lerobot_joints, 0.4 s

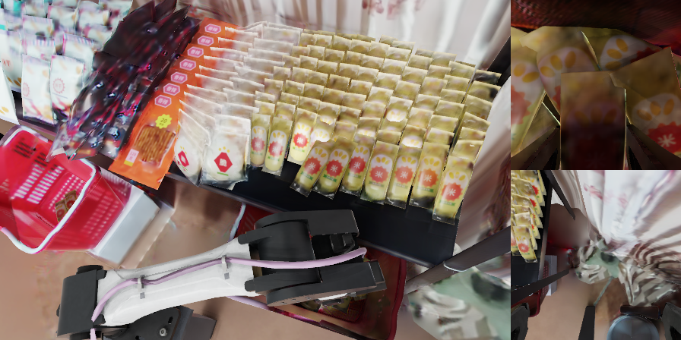R joints -12 74 90 -80 -6 -11, 270 -350 774, 45 1 -89, 1 -100 -1, 90. L joints -63 173 82 12 -16 -66, 217 -9 168, 34 -4 -94, 7 -100 7, 43. Camera 62 17 1022, 39 27 -88, 30 -94 -15
{"right_j1.pos": -11.8, "right_j2.pos": 74.1, "right_j3.pos": 90.1, "right_j4.pos": -80.0, "right_j5.pos": -6.0, "right_j6.pos": -11.2, "right_grip.pos": 100, "left_j1.pos": -62.7, "left_j2.pos": 172.6, "left_j3.pos": 81.7, "left_j4.pos": 12.5, "left_j5.pos": -16.4, "left_j6.pos": -65.7, "left_grip.pos": 48}

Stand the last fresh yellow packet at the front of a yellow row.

{"right_j1.pos": -11.8, "right_j2.pos": 74.1, "right_j3.pos": 90.1, "right_j4.pos": -80.0, "right_j5.pos": -6.0, "right_j6.pos": -11.2, "right_grip.pos": 100, "left_j1.pos": -62.3, "left_j2.pos": 173.5, "left_j3.pos": 82.6, "left_j4.pos": 12.8, "left_j5.pos": -16.9, "left_j6.pos": -64.3, "left_grip.pos": 48}
